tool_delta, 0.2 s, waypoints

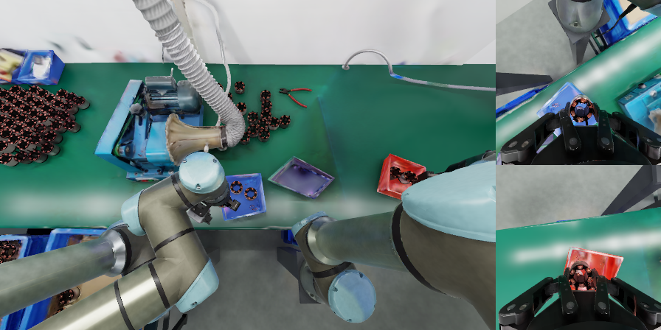R 625 677 157, 0 100 0, -99 0 15, 50. L -83 650 102, 0 100 0, -85 0 53, 50. Camera 788, 0 95 32, 100 0 0

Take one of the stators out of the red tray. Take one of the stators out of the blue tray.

R496464480500500485485 L514532480500500516485
